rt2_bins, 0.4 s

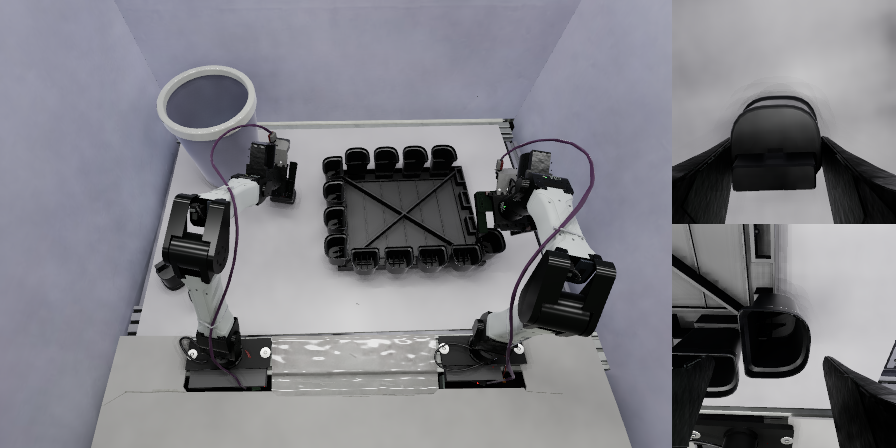R 275 -367 126, 31 2 -95, 3 -100 -1, 86. L 467 202 66, 69 -18 -71, -24 -97 2, 62. Camera -169 45 960, 49 0 -87, -2 -100 -1

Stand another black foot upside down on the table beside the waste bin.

0 128 128 128 127 130 128 0 128 128 128 128 128 128 193
